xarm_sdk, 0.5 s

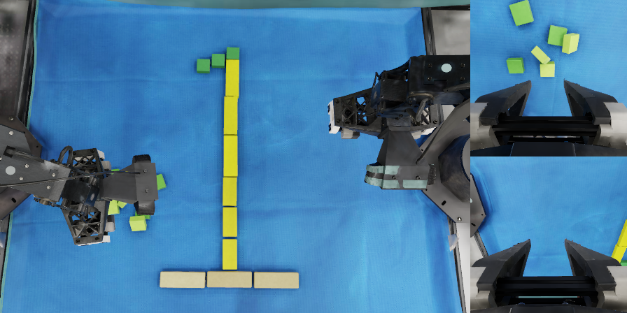R 41 -220 164, 0 -1 -100, 0 100 -1, 47. L -72 226 79, -1 -3 -100, -99 -14 1, 47. Camera -158 8 801, 23 -2 -97, 0 -100 2
right.set_servo_cartesian([41.2, -220.0, 164.4, -179.3, 0.2, 179.8])
right.set_gripper_position(594)
left.set_servo_cartesian([-72.3, 225.9, 78.8, 179.4, -1.8, -82.1])
left.set_gripper_position(586)

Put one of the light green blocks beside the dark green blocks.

right.set_servo_cartesian([41.1, -219.9, 164.6, -179.3, 0.2, 179.8])
right.set_gripper_position(603)
left.set_servo_cartesian([-72.0, 234.2, 61.3, 180.0, 0.0, -82.0])
left.set_gripper_position(601)
